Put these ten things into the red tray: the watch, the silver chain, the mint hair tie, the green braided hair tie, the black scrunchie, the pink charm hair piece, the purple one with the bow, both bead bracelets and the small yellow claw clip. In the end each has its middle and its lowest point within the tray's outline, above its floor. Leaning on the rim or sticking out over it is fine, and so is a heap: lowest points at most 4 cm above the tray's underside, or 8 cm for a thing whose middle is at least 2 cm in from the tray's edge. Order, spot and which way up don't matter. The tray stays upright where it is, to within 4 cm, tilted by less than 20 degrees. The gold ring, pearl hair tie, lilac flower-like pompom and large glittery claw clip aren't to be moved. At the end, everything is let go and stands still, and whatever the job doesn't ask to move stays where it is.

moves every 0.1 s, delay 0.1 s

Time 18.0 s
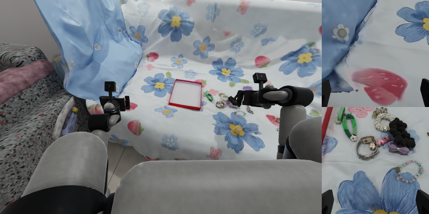C546 R609607364506570571600501491079e595598260 L449610372498537593600501502089e459608246

R505524479495480499494
R505524480493481499490
R507524479492482498493
R505527480491482498491
R505528482490484497495
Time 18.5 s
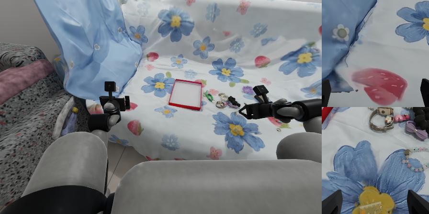C546 R612618355484576563597501524062e613586244 L449610372498537593600501502089e459608246

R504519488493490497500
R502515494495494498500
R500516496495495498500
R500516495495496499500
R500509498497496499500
